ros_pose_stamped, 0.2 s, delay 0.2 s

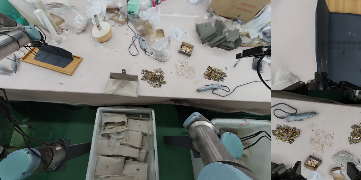R 371 -545 426, 48 -1 -88, 1 100 -1, 88. L 811 662 142, 35 -13 -93, -87 33 -38, 9. Camera 72 2 762, 42 -7 -91, -7 -100 4
right_pose: {position: {x: 0.3712, y: -0.5449, z: 0.4260}, orientation: {x: 0.002, y: 0.968, z: -0.006, w: 0.249}}
right_gripper: {position: 0.0876}
left_pose: {position: {x: 0.8111, y: 0.6621, z: 0.1419}, orientation: {x: -0.557, y: 0.808, z: -0.157, w: 0.109}}
left_gripper: {position: 0.0091}

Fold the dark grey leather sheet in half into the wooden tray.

left_pose: {position: {x: 0.7833, y: 0.6731, z: 0.1318}, orientation: {x: -0.551, y: 0.800, z: -0.195, w: 0.137}}
left_gripper: {position: 0.0001}
